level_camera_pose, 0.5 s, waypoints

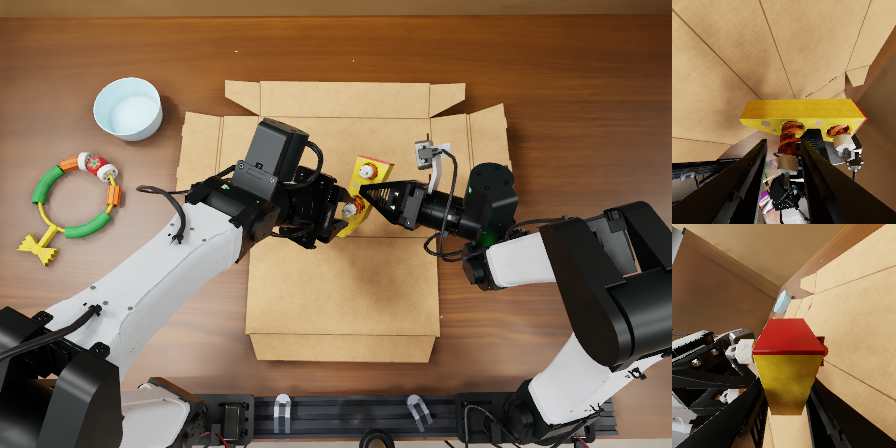R 55 679 271, -90 20 38, 35 85 39, 32. L 13 658 231, 63 75 20, 30 -47 83, 35. Camera 788, 0 95 30, 100 0 0
R514670318410520538535585539032 L503665308563575520530453583035

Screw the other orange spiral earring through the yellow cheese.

R514670318410521538536585539020 L504660308535585539541448575036
